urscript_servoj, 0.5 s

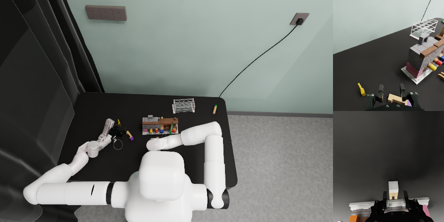R joints 95 4 -119 -99 -17 13 64, 370 39 54, 35 0 -94, 1 100 1, 32. L joints 6 83 26 -113 -66 -2 0, 455 273 140, 78 -45 -42, -50 -87 0, 35. Camera -137 -11 1309, 53 0 -85, 3 -100 3
servoj([1.6571, 0.0654, -2.0781, -1.7201, -0.2974, 0.2286, 1.1204]) # right
rq_move(139) # right
servoj([0.1014, 1.4529, 0.4581, -1.9683, -1.1577, -0.0395, -0.0074]) # left
rq_move(129) # left

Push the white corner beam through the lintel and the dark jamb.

servoj([1.6253, 0.0555, -2.1096, -1.6754, -0.3181, 0.2192, 1.0858]) # right
rq_move(136) # right
rq_move(126) # left
